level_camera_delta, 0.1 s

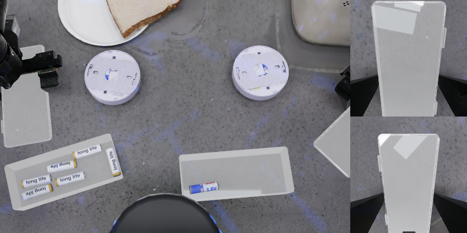R 319 676 203, 0 100 -3, -68 2 74, 81. L -263 681 262, 0 100 -3, -98 0 -18, 80. Camera 719, 0 95 30, 100 0 0

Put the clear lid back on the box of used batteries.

R455471489499515502489 L521468476498535501489
